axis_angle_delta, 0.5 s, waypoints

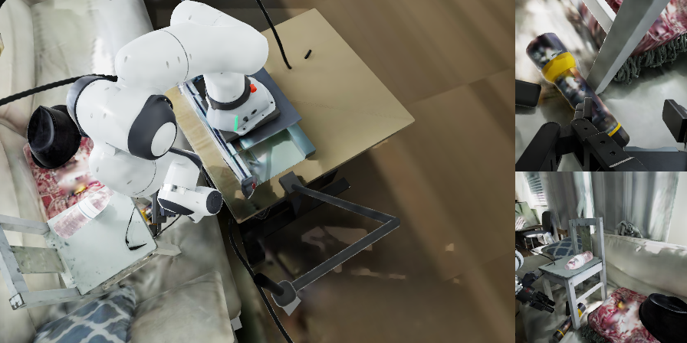R 331 45 140, 44 -59 -67, -49 -79 37, 66. Camera 243 591 1358, -20 -34 -92, -86 51 0

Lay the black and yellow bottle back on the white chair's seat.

position: -0.4 -2.2 -9.1; rotation: 0.16 0.56 0.81 39.5; gripper: 6.6
